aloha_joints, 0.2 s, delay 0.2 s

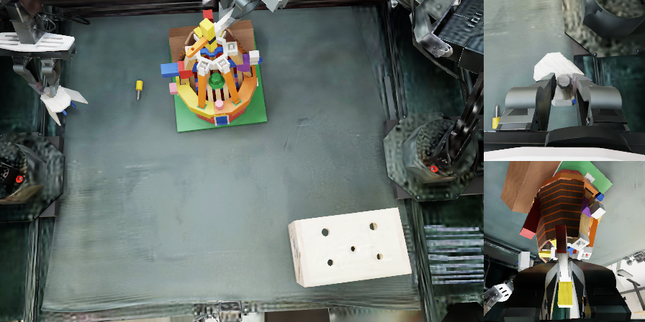R joints -40 19 -28 30 90 103, 218 -24 275, -30 40 -87, -77 -64 -3, 8. L joints 64 -6 30 -10 94 -20, 153 353 151, -50 5 -87, 9 100 1, 17. Camera -191 -26 901, 23 -2 -97, -5 -100 0
[1.116, -0.107, 0.530, -0.170, 1.637, -0.350, 0.27, -0.703, 0.336, -0.485, 0.523, 1.571, 1.795, 0.12]

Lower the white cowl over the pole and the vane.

[1.062, -0.258, 0.580, -0.174, 1.655, -0.534, 0.00, -0.703, 0.336, -0.485, 0.523, 1.571, 1.795, 0.00]
